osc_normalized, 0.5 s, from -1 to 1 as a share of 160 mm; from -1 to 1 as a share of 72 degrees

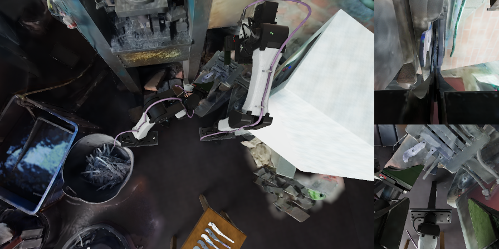R 273 -270 750, 44 2 -90, 0 -100 -2, 87. L 275 -206 546, 84 -55 -3, 2 -1 100, 3. Camera -82 0 1335, 16 -6 -98, -9 -100 5

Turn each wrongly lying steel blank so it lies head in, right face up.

[0.000, 0.000, 0.000, 0.000, 0.000, 0.000, -1.00, 0.000, 0.001, -0.001, 0.000, 0.000, 0.000, 1.00]
